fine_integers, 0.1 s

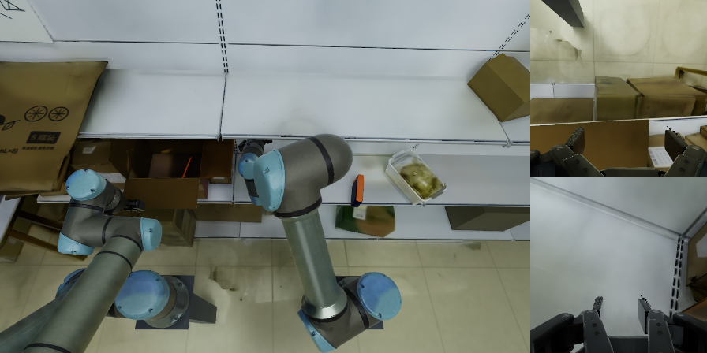R 633 23 250, 83 -5 -56, -15 94 -31, 42. L 279 463 305, 20 15 -97, -3 99 15, 88. Camera -80 9 1193, 48 -2 -87, 0 -100 2
63298,2268,24999,-3498,21472,-2603,4170,27937,46276,30548,-215,29299,2218,8759

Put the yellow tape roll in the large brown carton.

62905,-5005,21526,-4080,22650,-2641,4706,27931,46298,30531,-201,29304,2224,8760
